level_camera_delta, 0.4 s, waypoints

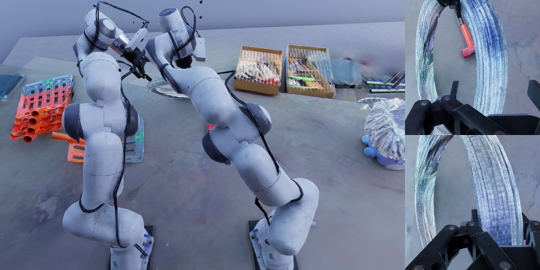R -71 752 821, 18 98 4, 3 4 -100, 49. L -239 728 850, 66 73 -17, -33 7 -94, 86. Camera 1093, -2 83 56, 100 2 0

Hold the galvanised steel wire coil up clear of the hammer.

R505509507499501501461 L531537487502500502495
